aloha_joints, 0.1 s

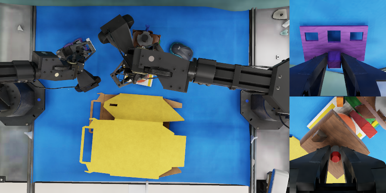R joints -10 26 -18 -6 77 45, 104 19 160, 12 7 -99, 59 -81 1, 12. L joints 17 7 46 45 54 47, 194 265 43, 52 29 -80, -47 88 1, 15. Camera 3 -3 722, 2 0 -100, 2 -100 0
[0.303, 0.114, 0.803, 0.792, 0.949, 0.825, 0.24, -0.179, 0.446, -0.313, -0.100, 1.341, 0.789, 0.18]

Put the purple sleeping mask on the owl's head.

[0.304, 0.009, 0.773, 0.737, 1.039, 0.929, 0.00, -0.181, 0.424, -0.305, -0.111, 1.339, 0.796, 0.00]
